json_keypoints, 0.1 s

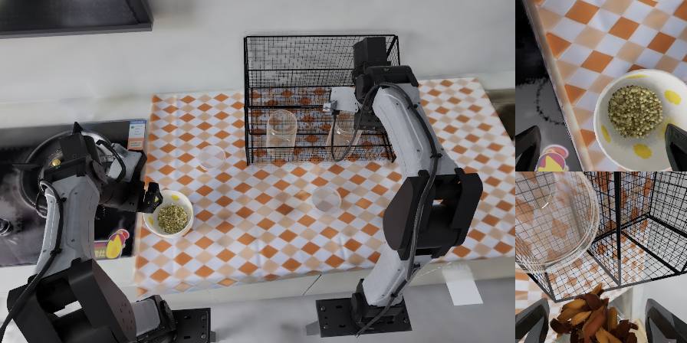R 445 -297 199, 42 -39 -82, 84 -18 51, 73. L 284 279 118, 30 -21 -93, -26 -96 13, 98. Camera -46 19 827, 47 -3 -88, -7 -100 0
{"right": {"points": [395.1, -250.5, 297.1, 405.8, -289.2, 174.8, 484.2, -305.7, 222.4]}, "left": {"points": [248.7, 303.2, 230.3, 269.0, 222.3, 125.9, 299.8, 334.7, 110.9]}}

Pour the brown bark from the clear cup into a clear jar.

{"right": {"points": [393.4, -245.5, 291.0, 416.8, -297.5, 182.2, 461.8, -305.4, 208.4]}, "left": {"points": [248.7, 303.2, 230.3, 269.0, 222.2, 126.0, 299.8, 334.8, 111.0]}}
